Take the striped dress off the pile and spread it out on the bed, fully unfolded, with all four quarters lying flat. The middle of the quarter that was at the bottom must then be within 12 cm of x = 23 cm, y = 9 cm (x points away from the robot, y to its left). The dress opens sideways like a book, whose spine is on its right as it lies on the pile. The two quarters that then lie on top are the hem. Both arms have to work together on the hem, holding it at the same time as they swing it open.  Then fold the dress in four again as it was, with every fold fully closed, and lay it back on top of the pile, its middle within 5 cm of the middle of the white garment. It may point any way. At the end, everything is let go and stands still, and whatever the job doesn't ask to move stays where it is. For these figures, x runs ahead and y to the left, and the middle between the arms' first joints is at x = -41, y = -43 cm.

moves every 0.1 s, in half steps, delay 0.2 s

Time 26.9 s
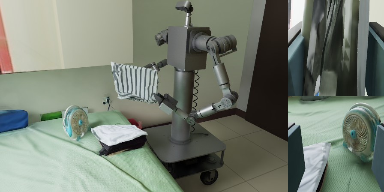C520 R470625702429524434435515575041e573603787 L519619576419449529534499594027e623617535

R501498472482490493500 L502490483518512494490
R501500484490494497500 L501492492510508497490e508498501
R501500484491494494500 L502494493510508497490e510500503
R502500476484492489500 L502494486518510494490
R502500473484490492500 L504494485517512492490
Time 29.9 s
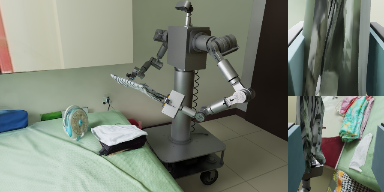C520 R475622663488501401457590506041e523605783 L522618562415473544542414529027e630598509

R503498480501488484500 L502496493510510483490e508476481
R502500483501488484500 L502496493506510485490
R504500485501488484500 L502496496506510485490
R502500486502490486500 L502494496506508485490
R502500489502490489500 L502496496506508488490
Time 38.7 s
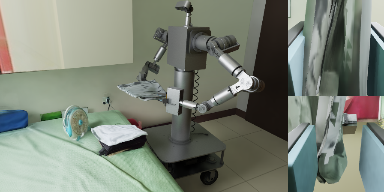C520 R506622627520495402502600496025e512610756 L525617557422500563503400503027e627576492

R503512498
R503512498
R502510499
R502506499
hold
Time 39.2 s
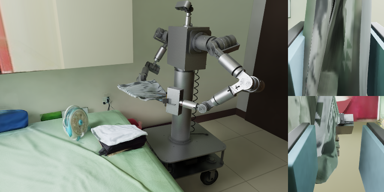C520 R506625627520495402501600496025e513611755 L524617557422500563503400503027e627576492

R502500503
R500500507
R500500507
R499500506
R498500504
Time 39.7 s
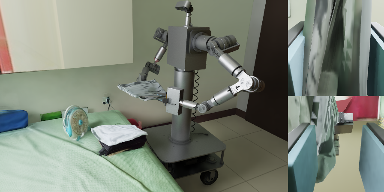C520 R506625627521495402502600495025e513611755 L525616557423500563503400503026e627576492

R499490506
R499478508
R499484506
hold
hold
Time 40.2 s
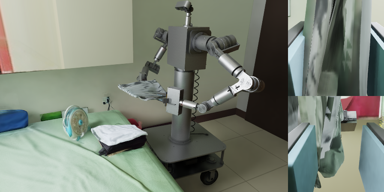C520 R507623629521495402502600495025e513610757 L525617557423500564503400503026e627577492

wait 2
R498500494496498498500
R497498490493496498500
R499496488492496499500
R500498490
R500500490
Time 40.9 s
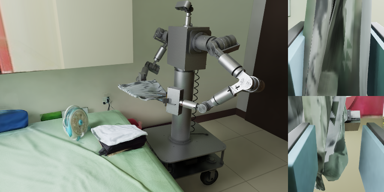C520 R506622628523491403503600492025e512611755 L525617557423500564503400503026e627577492

R501498492
R502498493
R502498493
R501500494
R500498497500500500491
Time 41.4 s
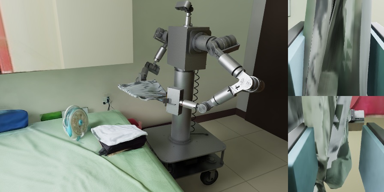C520 R507621626524489403503599490025e512611752 L525617557423500564503400503026e627577492

R500496500500500500491
R500494500500500500480
R500492500500500500483
R500496500500500500490
R500500500500500500491
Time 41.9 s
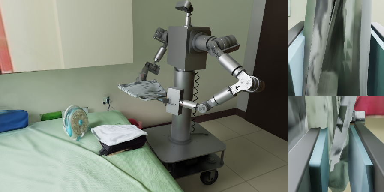C520 R507621625523490403503599490010e512611752 L525617557423500563503400503026e627577492

R500494500503500500491
R501488502506500501491
R500490503
hold
hold
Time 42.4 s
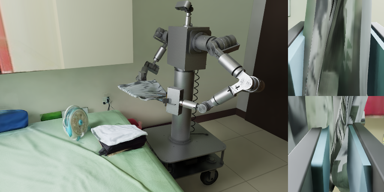C520 R507619625523492403502600492010e511610753 L525617557423500563503400503026e627577492

hold
R500500500500500500514
R500500500500500500507
hold
hold
hold
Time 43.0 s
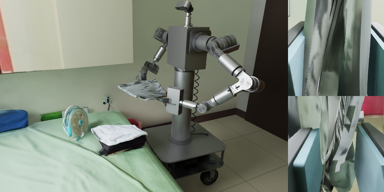C520 R507619625523493403502600493018e511610754 L525616557423500564502400503026e627577492

hold
hold
R500500497
R501500494
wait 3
R502500499500500500483
R502500499500500500483
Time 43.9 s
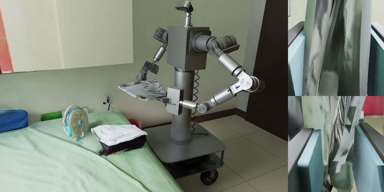C520 R507619625523493403502600493017e511610754 L525617557423500563502400503026e627577492

R500500500500500500489
R500500500500500500490
R500500500500500500490
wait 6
L499498498502500499540
L499500498500500497540
L500500500499500498540
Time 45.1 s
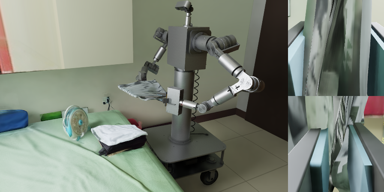C520 R507619625523493403502600493010e511610753 L525616557423500564502400503031e627577492

L500500500500500500527
L500500500500500500510
hold
hold
hold
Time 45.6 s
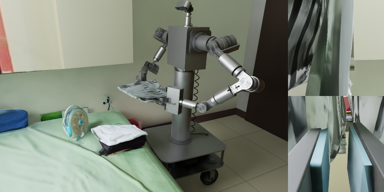C520 R507619625523493403503600493010e511610753 L525616557423500564503400502081e627576492

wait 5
L510500493
L516500485
L518502484
L518502487
L516502488
L514502489
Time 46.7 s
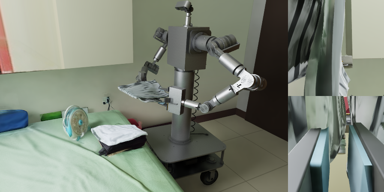C520 R507619625523493403503600493010e511610753 L528615555423499564503400502081e628573491

L513502490
L512502489
L510500490
L510500493
L508500494
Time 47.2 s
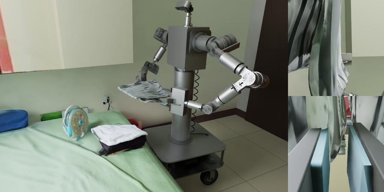C520 R507619625523493403503600493010e511610753 L531615552423499564503400502081e628570490

L506502495
L506502495
L506500495
L506500495
L506500495
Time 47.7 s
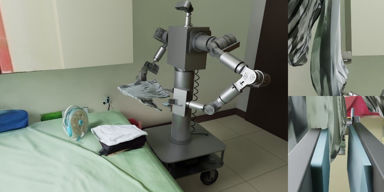C520 R507619625523493403503600493010e511610753 L533615551423499564503400502081e629568489

L505500496
L505502496
L504502495
L502500496
L503500498
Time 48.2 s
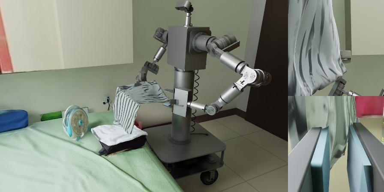C520 R507619625523493403503600493010e511610753 L535615550423499564503400502081e629567489

L503500498
L503500498
L505500496
L505500496
L503502498
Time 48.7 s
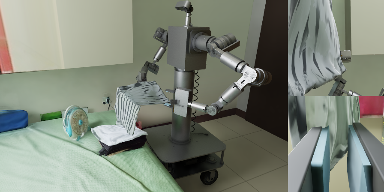C520 R507619625523493403502600493010e511610753 L535615549423499564503400502081e629566489

L503502498
L503500498
hold
hold
hold
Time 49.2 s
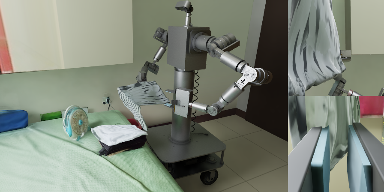C520 R507619625523493403502600493010e511610753 L536615548423499564503400502081e629566489

hold
hold
hold
hold
hold
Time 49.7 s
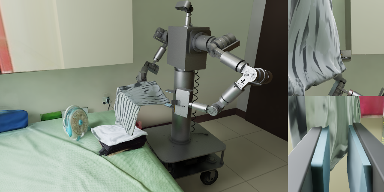C520 R507619625523493403502600493010e511610753 L536615548423499564503400502081e629566489

hold
hold
hold
hold
hold
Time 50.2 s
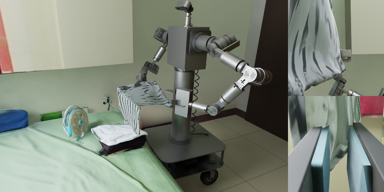C520 R507619625523493403502600493010e511610753 L536615548423499564503400502081e629566489

hold
hold
hold
hold
hold
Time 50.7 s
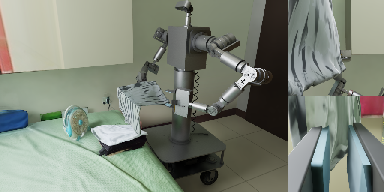C520 R507619625523493403502600493010e511610753 L536615548423499564503400502081e629566488

hold
hold
hold
hold
hold
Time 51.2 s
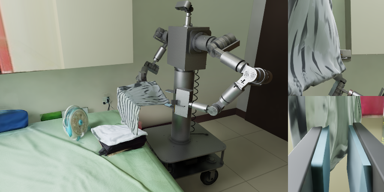C520 R507619625523493403502600493010e511610753 L536615548423499564503400502081e629566488

hold
hold
hold
hold
L500512500504500502500
